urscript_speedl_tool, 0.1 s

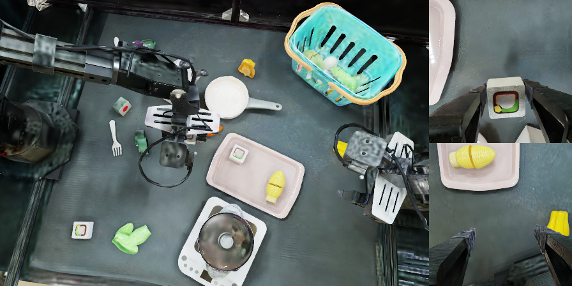R 273 547 78, -32 94 15, 43 1 90, 62. L -58 633 185, -3 98 -17, -99 -1 10, 37. Camera 699, 1 96 26, 100 -1 0

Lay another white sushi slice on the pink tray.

speedl(in_tool([0.000, 0.000, 0.000, 0.00, 0.00, 0.00]), a=5) # right
rq_move(1) # right
speedl(in_tool([0.078, -0.136, -0.019, -0.03, -0.01, 0.34]), a=5) # left
rq_move(151) # left
